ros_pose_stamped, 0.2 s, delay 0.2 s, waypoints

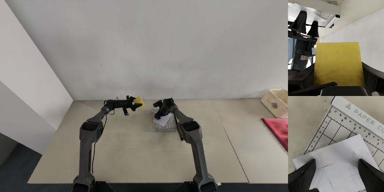R 491 -144 14, 17 12 -98, 54 -84 -1, 74. L 535 38 145, 35 -89 -30, 92 39 -7, 57. Camera -87 -21 863, 69 2 -72, 0 -100 -3
right_pose: {position: {x: 0.4909, y: -0.1437, z: 0.0144}, orientation: {x: -0.954, y: -0.282, z: -0.100, w: 0.033}}
right_gripper: {position: 0.0745}
left_pose: {position: {x: 0.5346, y: 0.0383, z: 0.1449}, orientation: {x: 0.427, y: 0.686, z: -0.350, w: 0.475}}
left_gripper: {position: 0.0569}

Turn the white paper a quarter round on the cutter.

right_pose: {position: {x: 0.4874, y: -0.1507, z: 0.0131}, orientation: {x: -0.902, y: -0.420, z: -0.086, w: 0.051}}
right_gripper: {position: 0.0753}
left_pose: {position: {x: 0.5350, y: 0.0389, z: 0.1451}, orientation: {x: 0.429, y: 0.685, z: -0.352, w: 0.472}}
left_gripper: {position: 0.0470}
